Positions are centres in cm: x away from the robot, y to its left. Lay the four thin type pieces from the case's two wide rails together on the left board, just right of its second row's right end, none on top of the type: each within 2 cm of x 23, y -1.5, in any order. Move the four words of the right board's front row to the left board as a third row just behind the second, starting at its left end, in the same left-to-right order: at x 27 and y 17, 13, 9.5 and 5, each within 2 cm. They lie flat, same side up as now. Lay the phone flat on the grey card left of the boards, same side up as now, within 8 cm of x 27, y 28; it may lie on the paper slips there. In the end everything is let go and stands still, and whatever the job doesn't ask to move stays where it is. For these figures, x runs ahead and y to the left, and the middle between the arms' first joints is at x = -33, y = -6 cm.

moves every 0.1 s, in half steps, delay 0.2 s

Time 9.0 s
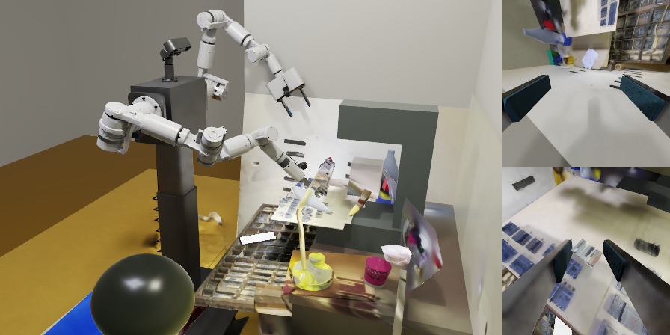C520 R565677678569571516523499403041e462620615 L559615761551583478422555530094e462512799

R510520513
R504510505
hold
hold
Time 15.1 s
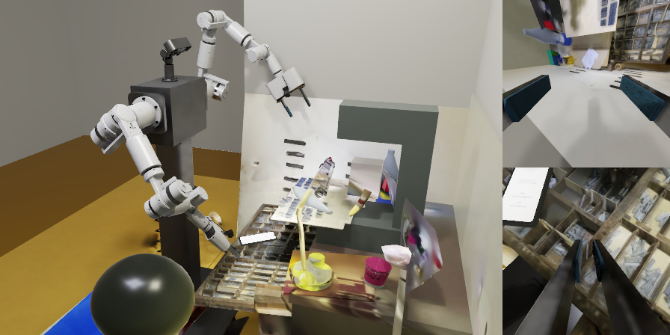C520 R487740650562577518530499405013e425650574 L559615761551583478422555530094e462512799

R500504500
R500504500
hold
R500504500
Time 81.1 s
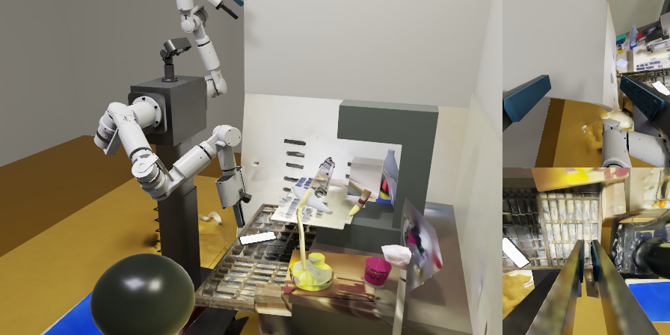C520 R492677592519598492465500406008e430627559 L491505777574564523480553418094e434518775

L606572462522492524500e580508477
L608580459525494524500e586514475
L612590454528498523500e601524465
L615604449529500522500e601532468
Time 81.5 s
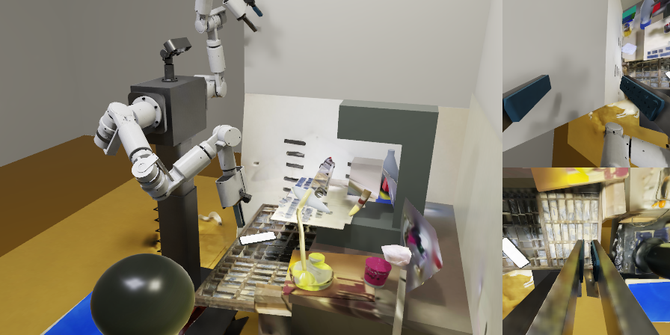C520 R492677592519598492465500406008e430627559 L513519769560571537475561425094e451519770

L613616442528506519500e603540469
L610626433528512516500e605550473
L603638425525518516500e607564470
L595652416519524514500e605574473
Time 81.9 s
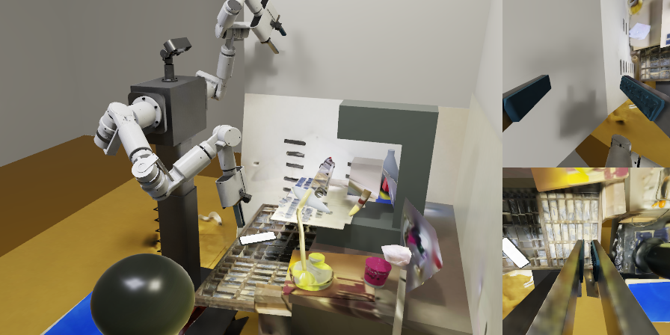C520 R492677592519598492465500406008e430627559 L537542758551569551464571440094e473526763

L581664408512528514500e600582480
L566672402505530514500e594594478
L548676396495530514500e586604482
L529676392486528515500e578612486
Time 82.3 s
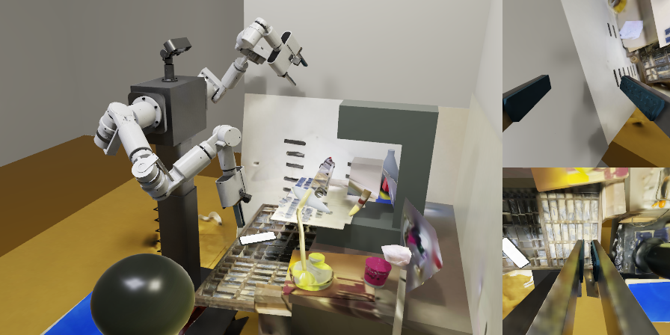C520 R492677592519598492465500406008e430627559 L557575739554568550447573457094e495542758

L509672392479526514500e568620489
L492662394471522516500e559624494
L480650400466516519500e547626497
L471636408463510520500e534626501
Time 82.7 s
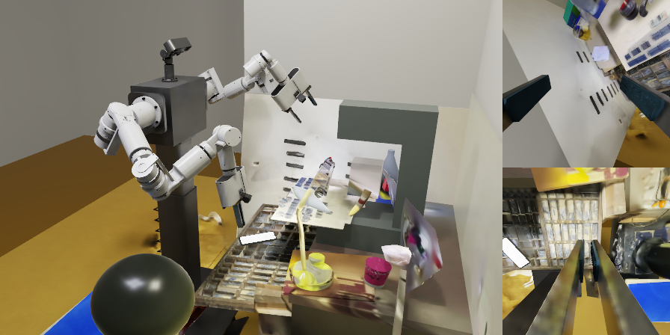C520 R492677592519598492465500406008e430627559 L561611715555578529432562461094e511566755

L467618418461504518500e524622505
L465600429460498520500e512618507
L469586442462494521500e503612510
L475572454466490519500e496602509
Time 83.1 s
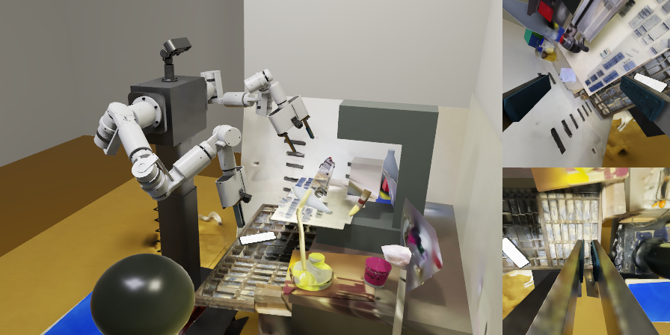C520 R492677592519598492465500406008e430627559 L555638695545589501423539450094e518592756

L479560464470486517500e490592510
L485552476472484517500e489580512
L491542486476486515500e488568513
L496534492483488510500e487554510
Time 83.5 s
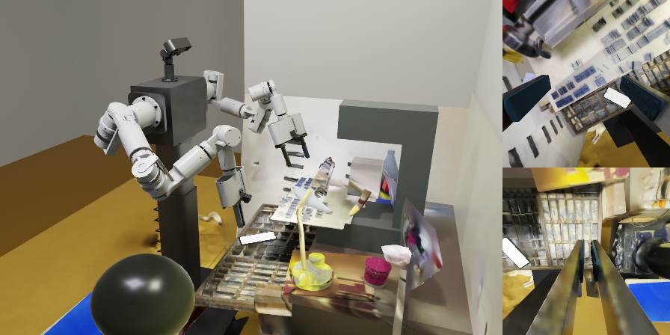C520 R492677592519598492465500406008e430627559 L550652685533592480424514437094e517613758

L498524496490490507500e488538506
L498514499494494505500e493520502
L500508500e498508503
L500504500
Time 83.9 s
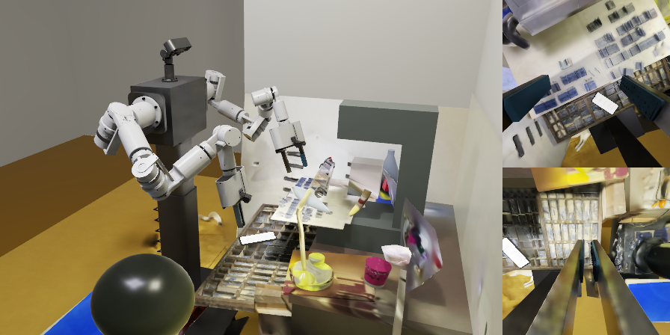C520 R492677592519598492465500406008e430627559 L549658683529591471428501430094e515623759

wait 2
L500502503
L500502503
hold
L496512489498484496460
L491522478496468492460
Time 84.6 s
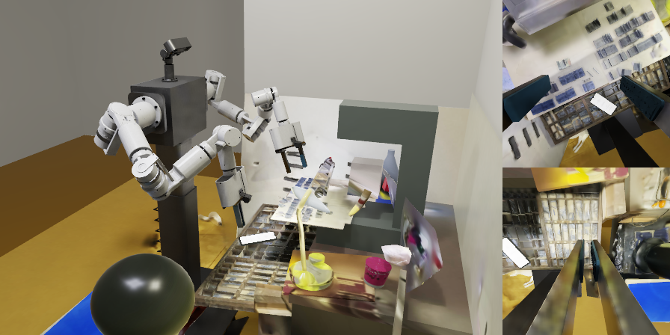C520 R492677592519598492465500406008e430627559 L549658682528591470429499430094e514625759

L479546452492464487460
L471568431488462479460e455526467
L469572434490464480467e462508467
L476568445492468484480
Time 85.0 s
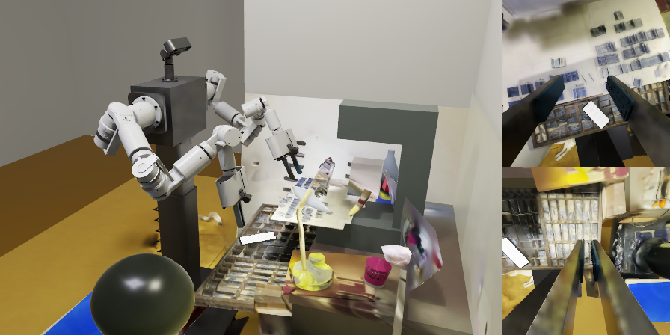C520 R492677592519598492465500406008e430627559 L546666674542587474448499414050e508628754

L485548464494484491493
L494532485
L498516496e502490497
Le506488499
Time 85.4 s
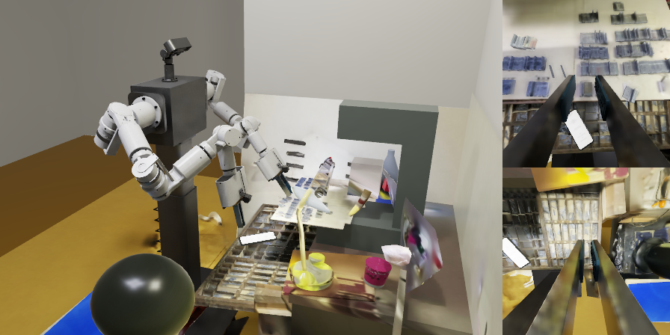C520 R492677592519598492465500406008e430627559 L541679664554581478465498406025e503626748

hold
hold
hold
L500502500
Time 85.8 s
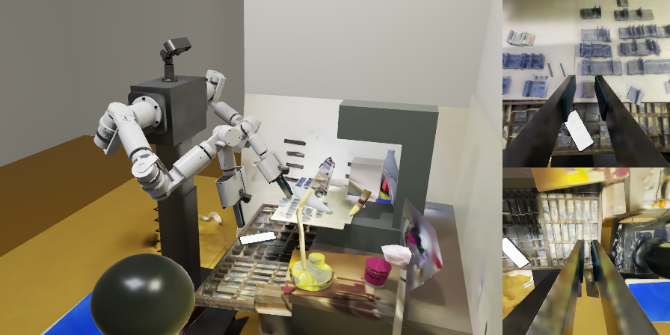C520 R492677592519598492465500406008e430627559 L542680664554581479465499406025e503625748

L500504497
L500504497
Le508480496
L501504498e508476496
hold
L500502500503500500500
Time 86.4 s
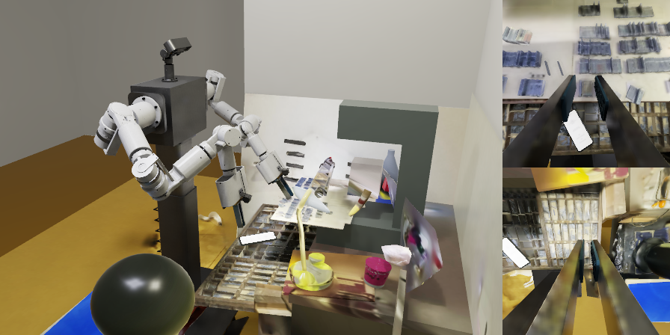C520 R492677592519598492465500406008e430627559 L541681664554581479465499406025e504624748

L498504499
L501504498e507484498
L500504500e510480500
hold
